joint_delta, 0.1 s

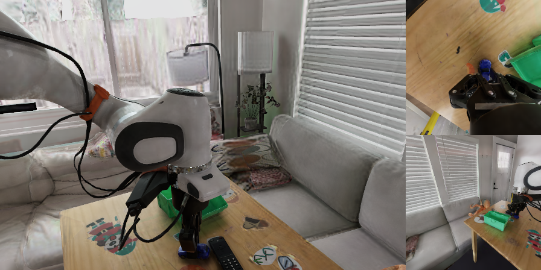R joints -4 4 -2 -127 -1 131 33, 534 -54 19, 0 0 -100, 61 79 0, 32. Camera 322 -491 467, 46 81 -36, 87 -50 -3

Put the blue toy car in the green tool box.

R500489501506500483501468
